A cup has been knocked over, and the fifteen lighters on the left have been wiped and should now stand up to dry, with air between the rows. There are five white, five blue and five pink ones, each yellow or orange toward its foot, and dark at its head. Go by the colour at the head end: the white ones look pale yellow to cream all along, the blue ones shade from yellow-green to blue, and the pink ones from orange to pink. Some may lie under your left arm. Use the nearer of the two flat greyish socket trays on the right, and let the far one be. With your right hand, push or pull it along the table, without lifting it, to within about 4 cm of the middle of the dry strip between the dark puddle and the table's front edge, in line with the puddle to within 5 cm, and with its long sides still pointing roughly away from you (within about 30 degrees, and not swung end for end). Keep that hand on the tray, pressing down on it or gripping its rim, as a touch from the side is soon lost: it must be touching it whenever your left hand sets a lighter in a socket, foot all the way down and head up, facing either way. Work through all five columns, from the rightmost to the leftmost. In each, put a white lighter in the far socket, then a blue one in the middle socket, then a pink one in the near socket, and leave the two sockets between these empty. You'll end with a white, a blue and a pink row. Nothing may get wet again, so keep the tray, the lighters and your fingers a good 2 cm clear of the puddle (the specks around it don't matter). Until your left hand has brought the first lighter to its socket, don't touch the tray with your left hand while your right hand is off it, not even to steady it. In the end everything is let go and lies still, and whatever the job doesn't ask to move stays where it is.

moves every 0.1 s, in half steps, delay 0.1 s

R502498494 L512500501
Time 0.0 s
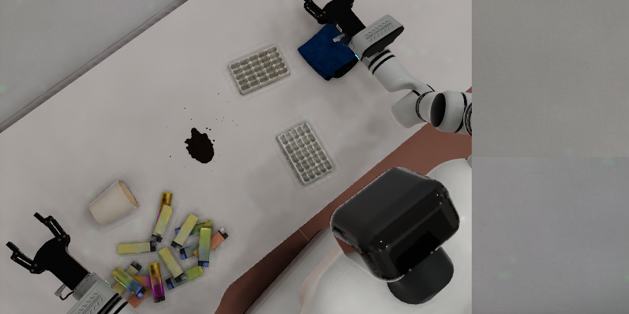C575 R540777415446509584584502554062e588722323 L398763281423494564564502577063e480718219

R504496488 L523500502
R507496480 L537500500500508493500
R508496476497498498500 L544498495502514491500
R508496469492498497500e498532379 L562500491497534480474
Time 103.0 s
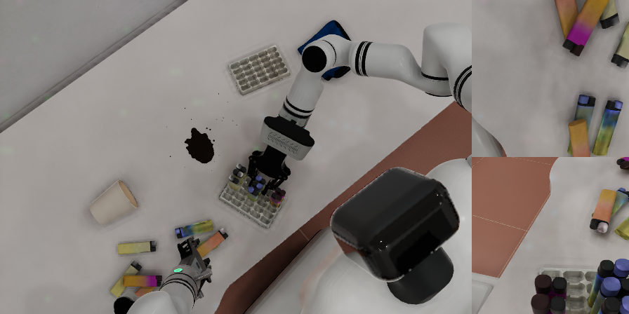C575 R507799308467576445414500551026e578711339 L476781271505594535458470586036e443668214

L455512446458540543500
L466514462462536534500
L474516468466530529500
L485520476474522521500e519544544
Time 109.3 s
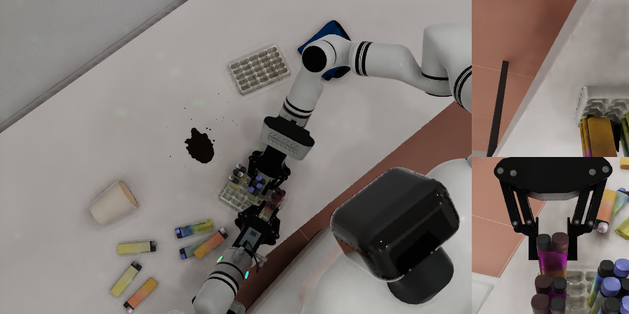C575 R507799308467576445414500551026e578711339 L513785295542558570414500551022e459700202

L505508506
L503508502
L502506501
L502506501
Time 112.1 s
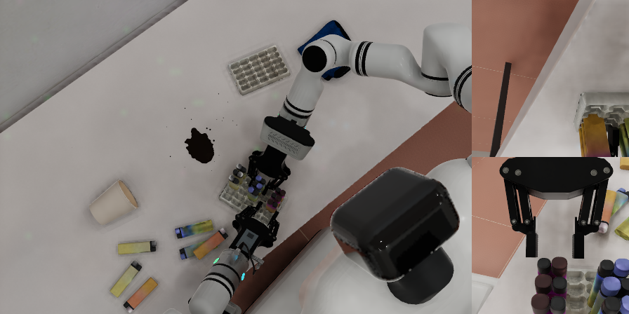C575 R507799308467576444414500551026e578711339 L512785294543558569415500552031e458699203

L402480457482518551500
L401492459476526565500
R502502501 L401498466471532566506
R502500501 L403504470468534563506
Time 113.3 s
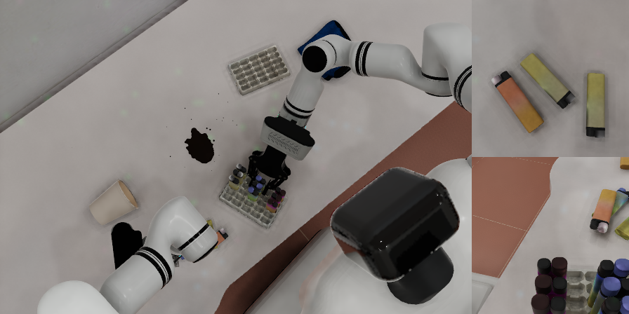C575 R508799308467576445414500551026e578711339 L460787276477597502486495599036e449677239

L496516499492508504500
L504506501e505518496
L503500502e502516491
L502502497
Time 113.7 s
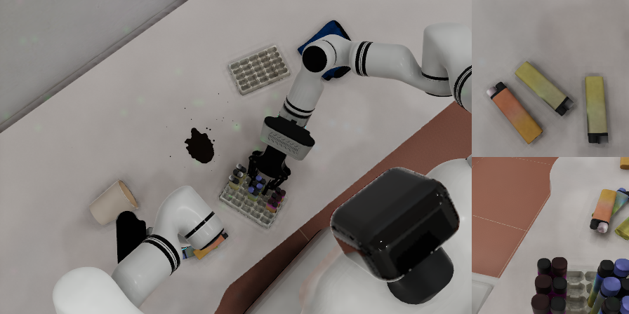C575 R508799308467576445414500551026e578711339 L459789276474597498491499600036e452680243

hold
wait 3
L483508502498500513500
L463516502496500525500
L466520505496502535500e546562525
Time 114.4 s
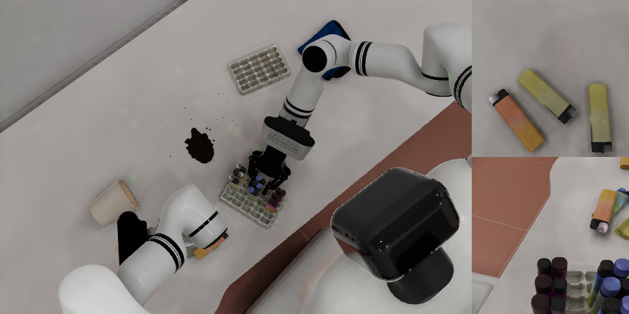C575 R508799308467576445414500551026e578711339 L456790276468595497490500600036e454684244

L471524506496502542500e565580526
L488532499497500530500
L492532501497502520500
L487530500497500510500
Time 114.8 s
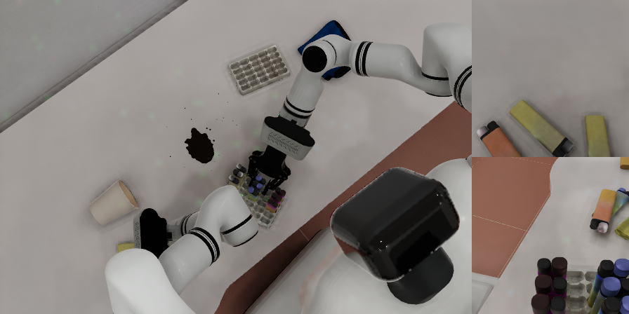C575 R508799308467576445414500551026e578711339 L449795277445583495490500600036e464695249

L494528501e518538476
L496522499e510536467
L496520489
L499510494500500500464
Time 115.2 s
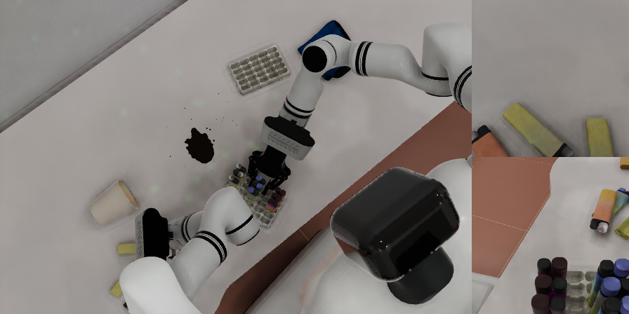C575 R508799308467576445414500551026e578711339 L447800277443582494490500600036e468701247

L501504498500500500464
L501502498500500500478e504514485
L503502500501500498480e502514484
L502502494500500500480
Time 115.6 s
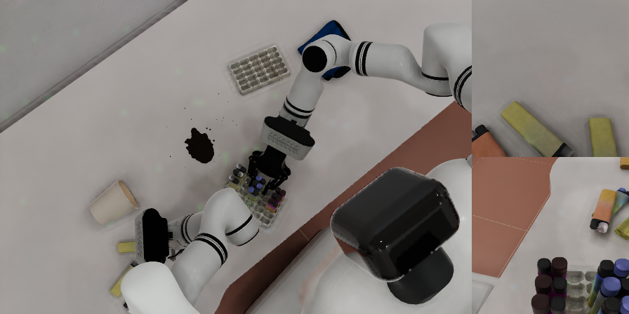C575 R508799308467576445414500551026e578711339 L447801277442582495491500600022e469703245

L502502497498500499480
hold
hold
hold
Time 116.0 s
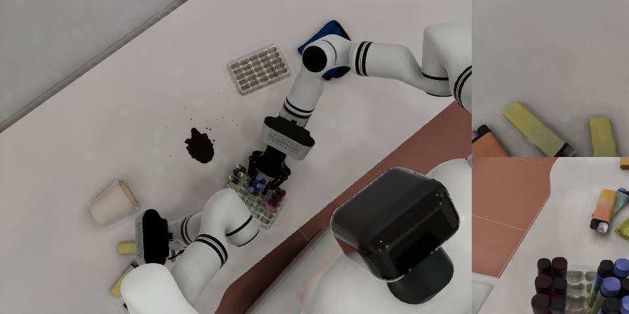C575 R508799308467576445414500551026e578711339 L447801277443582494491500600022e469703245

hold
hold
L504480501
L508460503
L512440514512496497490
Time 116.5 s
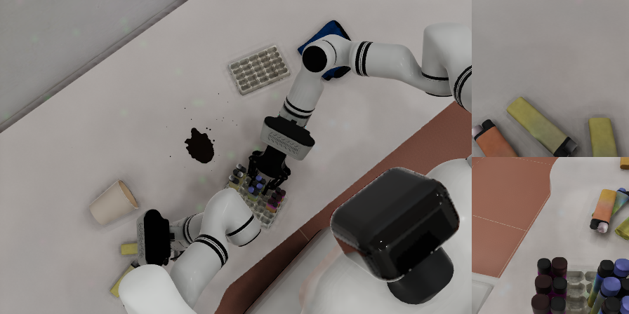C575 R508799308467576445414500551026e578711339 L449799277444583494491501600022e468703244

L524432521522492491490
L533440522538486476490e450486430
L539450524555478464490e445492389
L536462519555472456490
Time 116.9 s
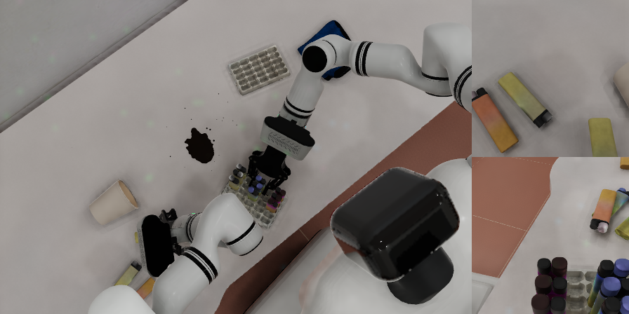C575 R508799308467576445414500551026e578711339 L458787283457590510481480596022e460699235

L539468522552472451490
L542474524548472446490
L546482522543472442490
L548488523538472436490
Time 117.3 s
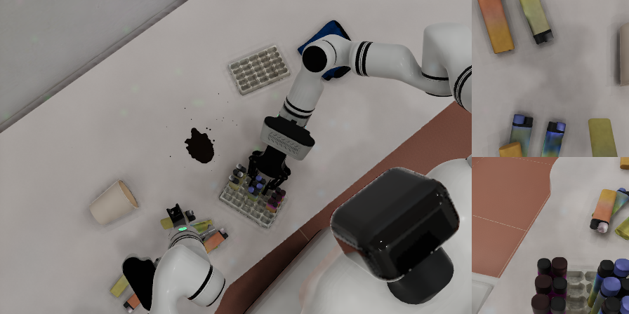C575 R508799308467576445414500551026e578711339 L470780290490591541451460577022e455697210

L551492526535474434490
L538496526527476438490e500478460
L542500521519484444490
L508498519512486467490
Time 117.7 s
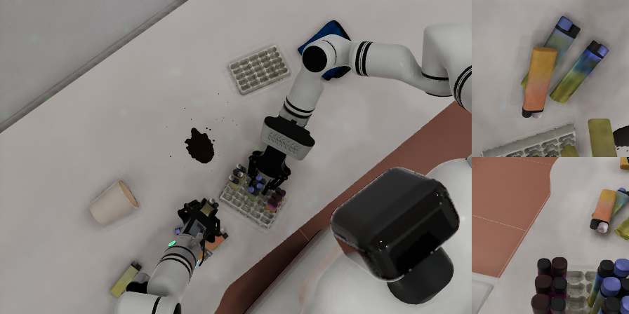C575 R508799308467576445414500551026e578711339 L484780295523576560423476560022e456694196

L490496523510488477490
L507500520509494474490
L529508524506490462490
L548516523506492459490
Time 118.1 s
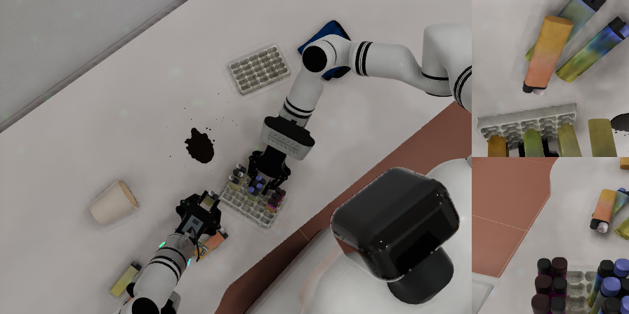C575 R508799308467576445414500551026e578711339 L484780299533566568416487553022e457696197

L546522525505496474490
L538526526502498484490
L522514517502502494490
L508500509
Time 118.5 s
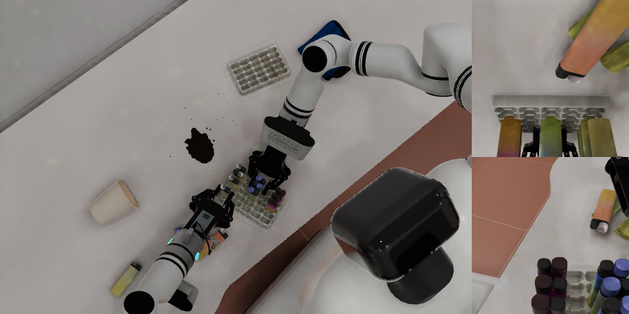C575 R508799308467576445414500551026e578711339 L491784304541558570414500550022e466706200

L503498502
hold
hold
R500502500 L503504502
R500504500 L505508504499502504490
